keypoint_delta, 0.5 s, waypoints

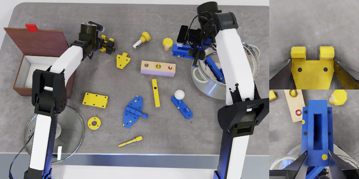R 229 699 476, -4 96 28, 31 -25 92, 28. L -132 870 639, 31 71 64, 90 0 -44, 63. Camera 882, 1 91 41, 100 -1 0

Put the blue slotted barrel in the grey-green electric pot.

R605477459556494515540507464 L500500500463500518537500482
